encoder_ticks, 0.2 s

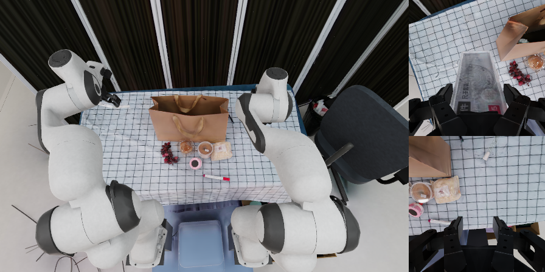R joints -1 -25 -1 -139 -1 114 -44, 414 -261 340, 1 -1 -100, -4 -100 1, 45. L joints 19 -23 0 -127 -7 117 -7, 471 383 432, 24 -3 -97, -27 -96 -4, 72. Camera -128 -19 1227, 48 -1 -88, 0 -100 0
2041,1762,2036,468,2040,3344,1548,45,2263,1792,2046,605,1964,3379,1963,72

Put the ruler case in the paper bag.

2041,1762,2036,468,2040,3344,1548,45,2262,1857,1983,712,1986,3277,1846,32
